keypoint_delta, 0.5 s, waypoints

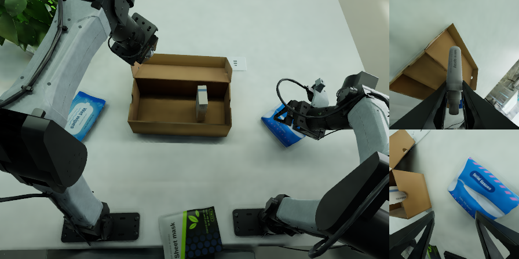R 299 603 276, -36 88 32, 88 43 -20, 74. L -96 488 414, 23 91 35, 57 -42 71, 27. Camera 699, 5 92 38, 100 -5 0

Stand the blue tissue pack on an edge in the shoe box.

R549523463488495491500452605 L526510489526514438565487425
